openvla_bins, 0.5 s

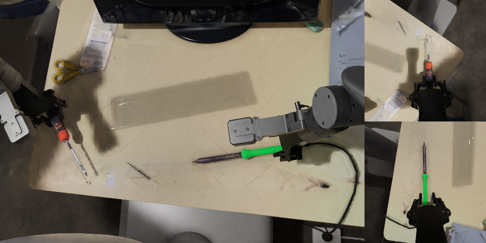R 194 45 780, -16 27 95, -17 -96 24, 34. L -296 -10 879, 36 47 81, -84 55 5, 26. Camera 844, -19 -21 -96

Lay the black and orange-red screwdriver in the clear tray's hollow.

128 128 128 128 128 128 124 130 126 124 127 127 125 0
